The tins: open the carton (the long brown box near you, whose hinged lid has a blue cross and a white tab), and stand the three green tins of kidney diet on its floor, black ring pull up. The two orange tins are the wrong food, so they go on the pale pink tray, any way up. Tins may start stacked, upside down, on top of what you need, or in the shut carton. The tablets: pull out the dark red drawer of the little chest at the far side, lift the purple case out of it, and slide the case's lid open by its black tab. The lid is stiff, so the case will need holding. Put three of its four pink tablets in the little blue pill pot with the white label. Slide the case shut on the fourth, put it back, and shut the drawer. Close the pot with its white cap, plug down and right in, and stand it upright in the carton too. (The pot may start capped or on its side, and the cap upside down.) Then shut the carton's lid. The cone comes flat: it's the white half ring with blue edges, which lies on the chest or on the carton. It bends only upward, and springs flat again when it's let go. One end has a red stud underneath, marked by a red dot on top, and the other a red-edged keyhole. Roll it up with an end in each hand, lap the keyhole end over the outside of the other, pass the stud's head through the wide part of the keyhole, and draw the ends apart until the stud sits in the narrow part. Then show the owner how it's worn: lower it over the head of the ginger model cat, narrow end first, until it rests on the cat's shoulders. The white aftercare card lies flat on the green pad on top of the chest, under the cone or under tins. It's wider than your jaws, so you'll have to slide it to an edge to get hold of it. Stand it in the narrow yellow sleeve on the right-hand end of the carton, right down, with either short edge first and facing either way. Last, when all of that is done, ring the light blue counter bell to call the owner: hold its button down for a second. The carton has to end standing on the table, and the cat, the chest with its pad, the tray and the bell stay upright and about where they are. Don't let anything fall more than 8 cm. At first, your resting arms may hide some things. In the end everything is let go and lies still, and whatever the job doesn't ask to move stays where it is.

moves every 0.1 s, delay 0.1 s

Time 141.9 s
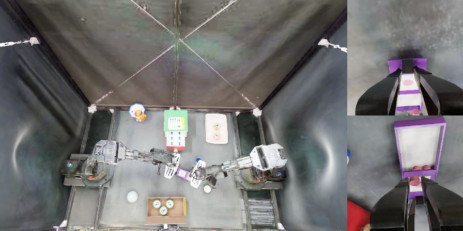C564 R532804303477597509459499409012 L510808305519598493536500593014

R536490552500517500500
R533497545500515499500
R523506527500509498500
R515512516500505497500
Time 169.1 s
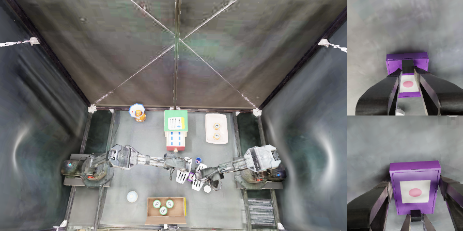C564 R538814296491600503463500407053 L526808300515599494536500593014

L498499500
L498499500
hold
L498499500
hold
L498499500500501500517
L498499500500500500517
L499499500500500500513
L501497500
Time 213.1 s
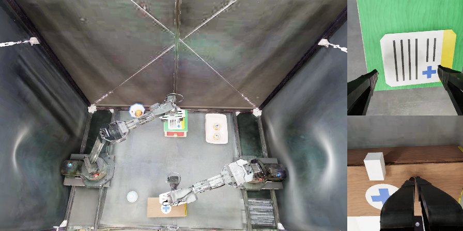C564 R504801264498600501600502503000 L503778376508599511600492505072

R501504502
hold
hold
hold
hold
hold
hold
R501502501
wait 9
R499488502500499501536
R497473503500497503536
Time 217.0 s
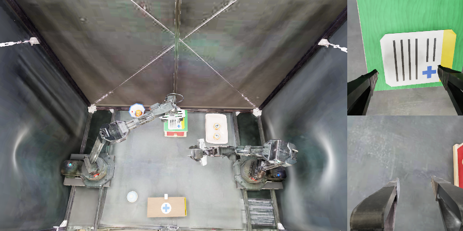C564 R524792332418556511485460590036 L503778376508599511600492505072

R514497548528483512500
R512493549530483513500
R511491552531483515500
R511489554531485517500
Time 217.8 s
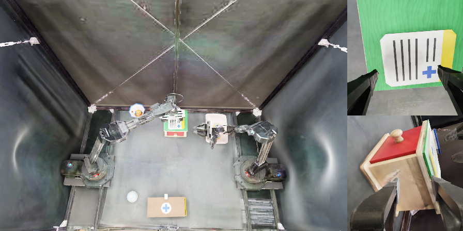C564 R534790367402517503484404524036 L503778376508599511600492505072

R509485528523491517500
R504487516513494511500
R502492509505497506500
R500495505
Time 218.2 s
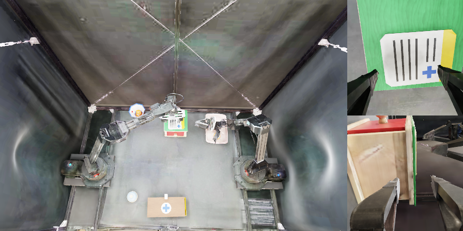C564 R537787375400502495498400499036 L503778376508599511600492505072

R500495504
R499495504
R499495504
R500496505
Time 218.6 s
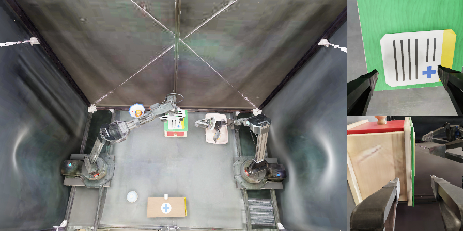C564 R537787375400500493500400498036 L503778376508599511600492505072

R500498503
R500499502
hold
hold
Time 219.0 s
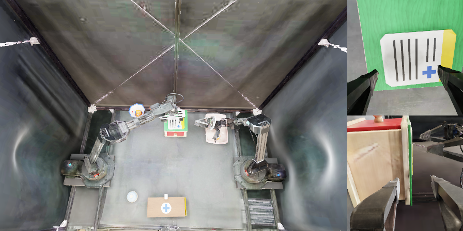C564 R537786376400499494501400498036 L503778376508599511600492505072

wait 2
L500502500
L499505501
L498507502
L499507502
L498509502
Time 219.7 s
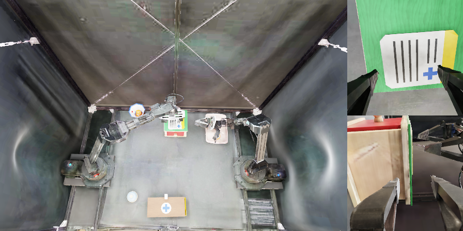C564 R537786376400499494501400499036 L503779376508599511600492505072

L498511502
L498513502
L498514503
L498510502
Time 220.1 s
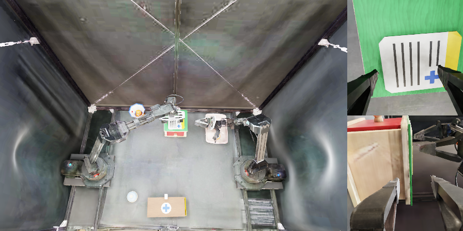C564 R537786376400499494501400499036 L503782376508599511600491504072

L497507503
L497505503
L498505502
L498504502
L498504502
L498503502
L499504502
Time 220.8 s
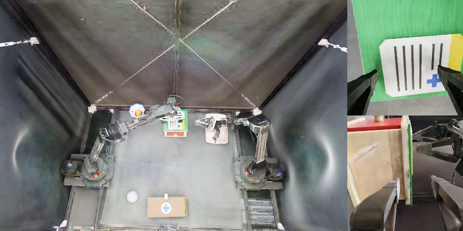C564 R537786376400499494501400499036 L503783376508599511600491504072

L500504500
hold
hold
hold
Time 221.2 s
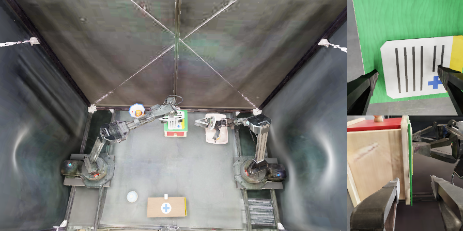C564 R537786376400499494501400499036 L503784376508599511600492505072

L505501500
L510502501
L516501500
L519501500
L521501498
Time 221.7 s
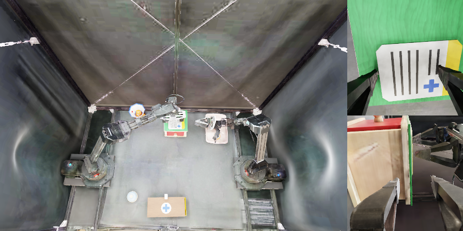C564 R537786376400499494501400499036 L505784378507599511600492505073

L522501496
L523501494
L523502493
L523501494
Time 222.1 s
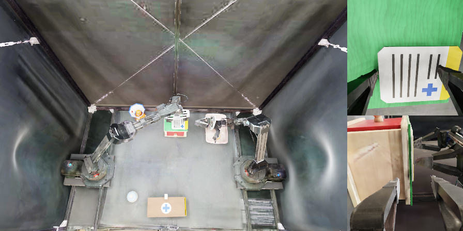C564 R537786376400499494501400499036 L511784379507599512600492506073

L523501494
L517501493
L510501492
L506500493
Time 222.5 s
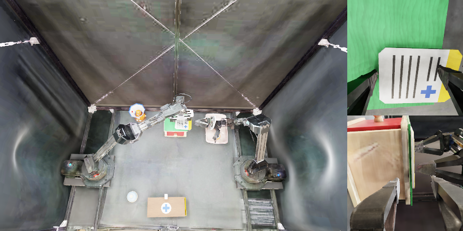C564 R537786376400499494501400499036 L516784379507599512600492506073

L506502493
L506502492
L506501492
L506501492
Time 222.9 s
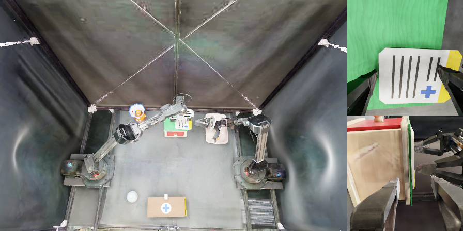C564 R537786376400499494501400499036 L516784379507599512600492506073

L505501493
L496488499500500500500
L485475504
R493497496500502500491 L479464504
R485495491501503500490 L476453503
R479496488501504500494 L484462502501499497500
R478497488500505500500 L493475499
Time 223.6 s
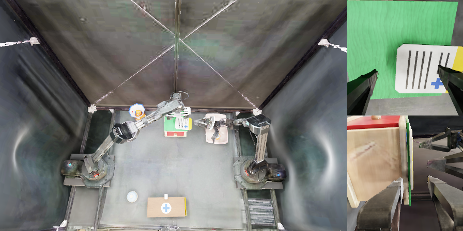C564 R534785376400499497501400498027 L510777380505599511600494506073

R480501494499506500500 L501487494501501498500
R483504498499507499500 L505491492501502498500
R490504499499505499500 L505490493
R495504497 L505489493
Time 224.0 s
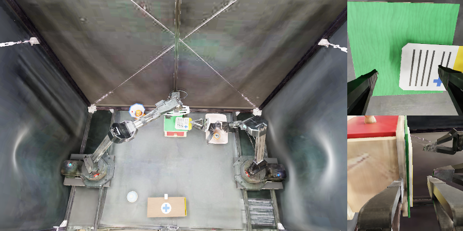C564 R527785375400499505501400498027 L509776381505599511600494506073

R499503497 L504488494
R500503496 L503488495
R500504495 L502489496
R499503495 L503489495
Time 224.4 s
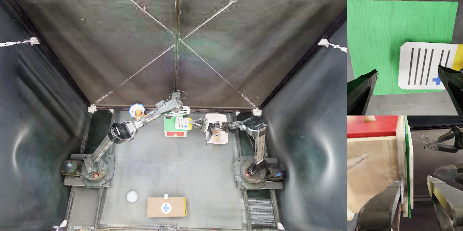C564 R527785376400499506501400498027 L509776380506599511600494506073

R499503496 L502489496
R499502497 L502491498
L501495499
L500498501
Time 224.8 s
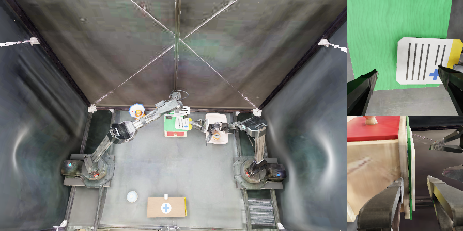C564 R527786375400499506500400498027 L510774379507599512600493505073

L500498501
hold
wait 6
R499499499500500500474
R500500500500500500474
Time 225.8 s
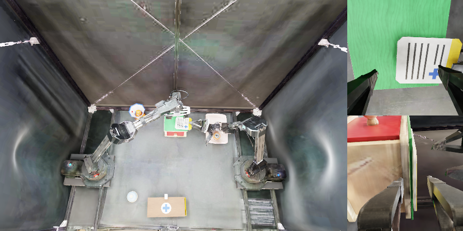C564 R527786375400500506500400499021 L510773379507599512600492505073

R500500500500500500487
hold
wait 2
R510494502 L490500485500504501500
R519489503500501500498 L480502470500509502500
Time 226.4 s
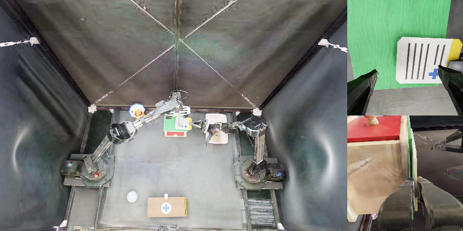C564 R527786374400500506500400499003 L509773379507599512600492505073

R538484501499503500498 L472506451500514502460
R550481497498503500498 L467513439499517504460
R537475478487507495498 L463518434499518505460
R520472461477511489498 L461519434499519505467
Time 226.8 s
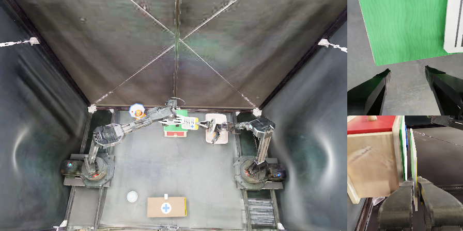C564 R539782373400502509498400503003 L500773363507599511599494490035

R499469444470512490498 L460520436498519505479
R490472439467514492498 L459521436498519505492
R488478442465514496498 L459522435498518505500
R489482445464514499498 L459522435499518505500
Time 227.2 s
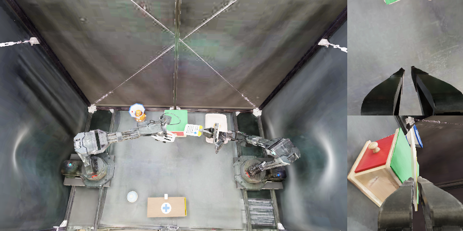C564 R539771355404519519490409540003 L487776341506599508595497468007

R489484451463512501498 L458522435499519506500
R487485453462511502498 L458522436498519506500
R486492450462509498498 L458522437498519506500
R484495445463507495498 L457522437499519506500
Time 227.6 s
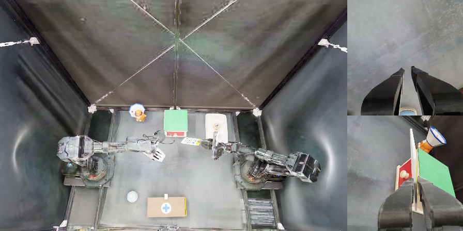C564 R536766335407529521498438578003 L474780318506600506585498448007

R482497440464507490498 L457522437499519505500
R481500436465508486498 L457523438499518506500
R481499438467512484498 L457522438499518506500
R481497441470516484498 L456523439499518506500
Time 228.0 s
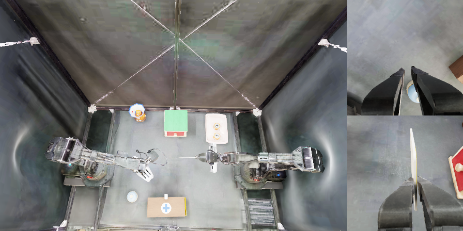C564 R532767313414550511502482598003 L461783296505600503571499430007

R483496449475519484498 L458521441499517505500
R484496454476521485498 L459522445500516506500
R485496458476524485498 L465524458501513506500
R486497458477525484498 L471528469502510507500
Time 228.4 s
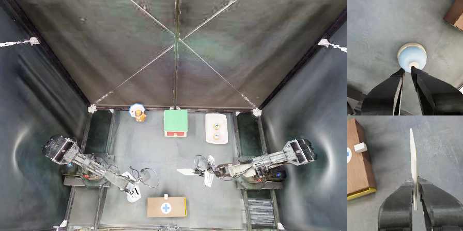C564 R528769295429570508526515595003 L448787275504600500555498416007

R486497459479527484498 L481533486503505506500
R487497459481528483499 L487536497504502506500
R487497459483528483499 L491529504504500505500
R487498460484529483498 L492521506503500505500
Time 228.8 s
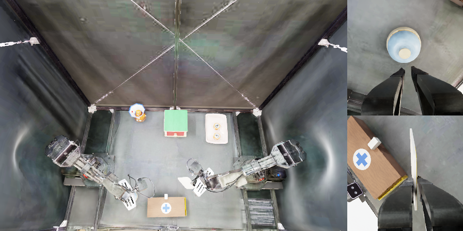C564 R525770282450586508562529573003 L444793268502600499549498413007

R487498460486529483498 L496511504502499503500
R487498460488530482498 L498506501501499502500
R488500459489530481498 L498507502
R489500459491530480498 L497508502
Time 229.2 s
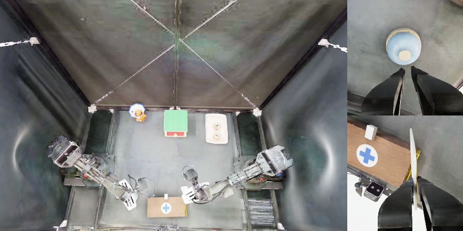C564 R523773269476597506590520538003 L444794268503600499549498413007

R489501464493526482498 L497509502502500503500
R491503467494522485498 L497509502502500503500
R494506481497513492498 L497509502502500503500
R497509492498505498499 L496509502502500503500
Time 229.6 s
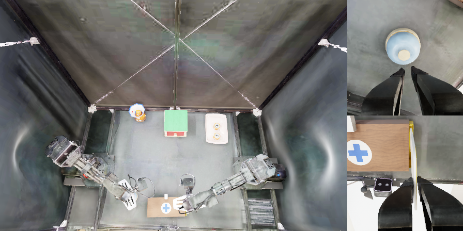C564 R521776257499600502600500506003 L444794268503600499549497413007

R498504497 L497508502502500503500
L498506502
R499498501 L498504501
R499497501 L499501501
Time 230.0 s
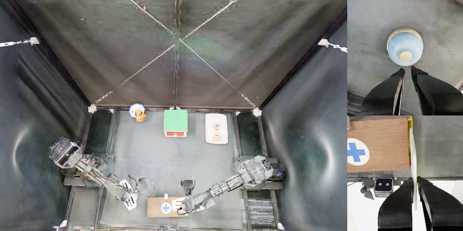C564 R521779256500600500600500503003 L444795268501600500549500413007

R499497501
R499497501 L499501501
R499497501
R499498501
R499497500
R499498500
R499497500
R499497500
R499498500
R499497500
R499498499
R499498500
R499498500
R499498499
hold
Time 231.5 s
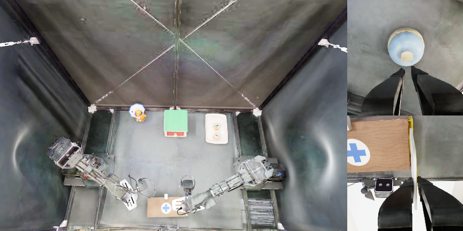C564 R521778256500600501600500503003 L443796268500600500549500413007

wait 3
R501505500
R503511501
R504511502
R505509501
R505506502
